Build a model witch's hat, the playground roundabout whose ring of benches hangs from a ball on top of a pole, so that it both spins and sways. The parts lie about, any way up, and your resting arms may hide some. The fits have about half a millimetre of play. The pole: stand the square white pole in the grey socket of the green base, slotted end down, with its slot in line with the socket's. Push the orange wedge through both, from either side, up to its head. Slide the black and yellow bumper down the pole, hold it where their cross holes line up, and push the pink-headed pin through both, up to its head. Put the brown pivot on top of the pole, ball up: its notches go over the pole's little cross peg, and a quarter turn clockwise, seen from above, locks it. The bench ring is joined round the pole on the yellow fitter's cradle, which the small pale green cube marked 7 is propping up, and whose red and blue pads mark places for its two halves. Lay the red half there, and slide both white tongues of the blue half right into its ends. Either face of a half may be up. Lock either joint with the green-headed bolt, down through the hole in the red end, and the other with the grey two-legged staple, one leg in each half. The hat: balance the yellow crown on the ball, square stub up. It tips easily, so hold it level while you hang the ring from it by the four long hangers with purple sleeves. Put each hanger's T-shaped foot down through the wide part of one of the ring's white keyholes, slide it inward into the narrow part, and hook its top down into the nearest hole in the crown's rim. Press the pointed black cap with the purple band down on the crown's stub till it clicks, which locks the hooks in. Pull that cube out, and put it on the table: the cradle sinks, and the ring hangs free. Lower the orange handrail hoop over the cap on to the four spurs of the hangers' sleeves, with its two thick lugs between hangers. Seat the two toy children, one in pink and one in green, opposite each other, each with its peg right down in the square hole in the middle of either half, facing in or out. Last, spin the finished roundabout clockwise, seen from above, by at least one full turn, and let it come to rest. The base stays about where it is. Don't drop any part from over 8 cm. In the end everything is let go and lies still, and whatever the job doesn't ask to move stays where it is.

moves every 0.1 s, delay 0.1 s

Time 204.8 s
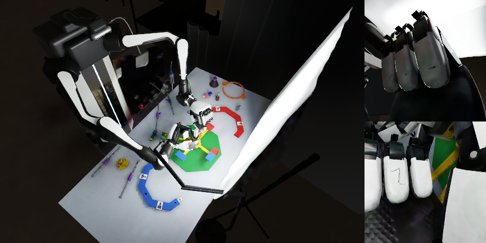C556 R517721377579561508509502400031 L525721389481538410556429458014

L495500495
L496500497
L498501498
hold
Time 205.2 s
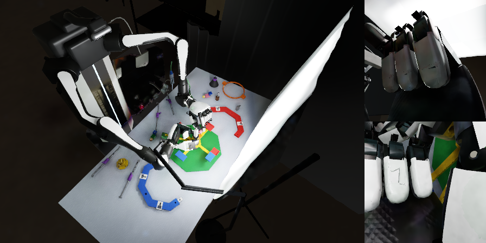C556 R517722377579561508509502400031 L524721388482539410556429458014

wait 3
R500501499500500500521
R500501498500500500521
R501501498500501500518
R501501499500501500511
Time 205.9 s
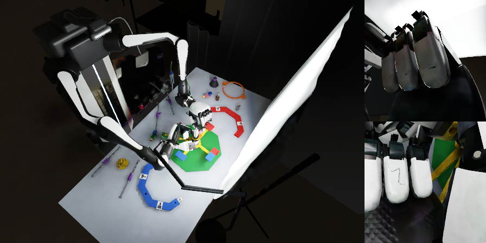C556 R517721377579561508509502400037 L524721387481538410556429458014

R494501499500500500508
R489501498500500500506
R490501497500500501505
R490502494
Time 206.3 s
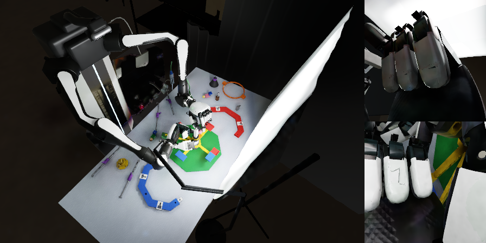C556 R516721378579560508508502400042 L524721387481538410556429458014

R490501496
R490501497
R490501497
R490501496
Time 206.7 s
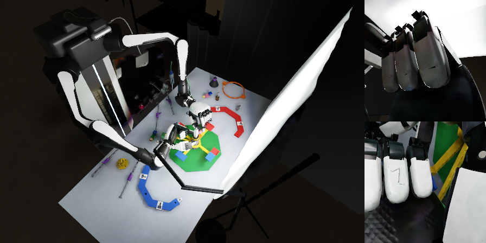C556 R513721377579561508508502400042 L524721387481538410556429458014

R490501496
R493501497
R496501497
R499501498
